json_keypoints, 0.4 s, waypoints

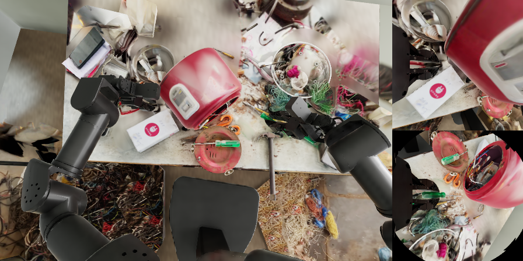R 456 -107 114, 27 47 -84, 87 -50 0, 20. L 459 363 86, 6 -31 -95, -100 -2 -5, 14. Camera 228 148 975, 17 2 -99, 14 -99 0
{"right": {"points": [423.7, -163.9, 215.0, 438.5, -97.5, 114.1, 473.4, -117.4, 114.2]}, "left": {"points": [452.0, 400.5, 199.6, 441.7, 362.7, 84.8, 475.9, 363.4, 86.7]}}

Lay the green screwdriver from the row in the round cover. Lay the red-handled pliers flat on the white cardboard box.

{"right": {"points": [358.4, -100.0, 224.7, 370.2, -37.9, 122.2, 389.0, -44.6, 122.2]}, "left": {"points": [412.5, 369.1, 199.6, 414.3, 331.7, 85.1, 434.0, 335.0, 86.1]}}
